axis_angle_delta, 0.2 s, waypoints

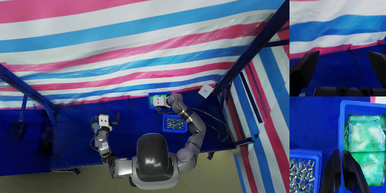R 327 -81 123, 7 41 -91, 100 -3 6, 3. L 298 212 177, 92 -24 -31, -23 -97 6, 82. Camera -11 32 1153, 37 -2 -93, -8 -100 -1

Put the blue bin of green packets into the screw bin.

right position: -1.4 -1.9 4.7; rotation: 0.43 0.14 -0.89 7.1; gripper: 0.0
